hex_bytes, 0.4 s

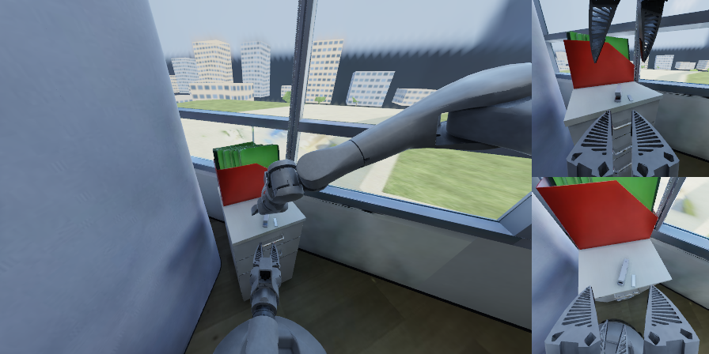R 10 474 466, -10 84 54, 98 0 18, 119. L 8 589 376, 4 27 96, 100 0 -4, 43. Base. Camera 637, 0 54 84, 100 -1 0

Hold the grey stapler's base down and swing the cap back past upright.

800800800800800800030800800800800800800A338AA8C07C3
